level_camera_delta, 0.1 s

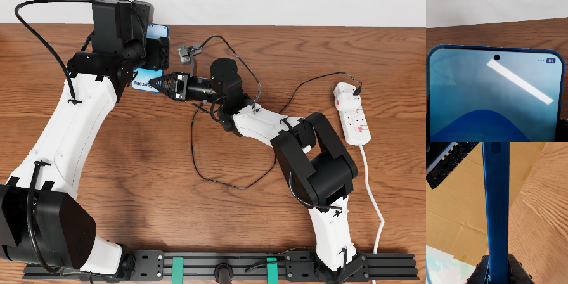R -139 587 355, -98 3 17, 11 87 48, 7. L -147 538 428, 15 66 74, 98 -2 -18, 76. Camera 781, 0 95 33, 100 0 0

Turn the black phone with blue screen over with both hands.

R503489500559499490493 L495477468519500498458
